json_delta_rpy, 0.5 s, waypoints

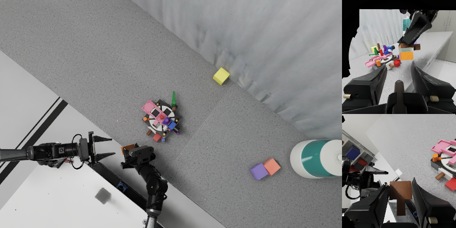R 240 3 163, 21 80 -56, 74 -50 -45, 46. L 192 82 131, 70 -71 -10, -71 -67 -20, 52. Camera 274 -165 1503, 13 9 -99, 61 -79 1

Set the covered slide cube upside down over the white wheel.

{"right": {"position": {"x": -0.1, "y": -6.3, "z": 6.5}, "rotation": {"roll": 7.6, "pitch": 14.2, "yaw": -9.7}, "grip": 0.00}, "left": {"position": {"x": 2.1, "y": -28.2, "z": 17.7}, "rotation": {"roll": -3.9, "pitch": 5.1, "yaw": -3.0}, "grip": 0.52}}
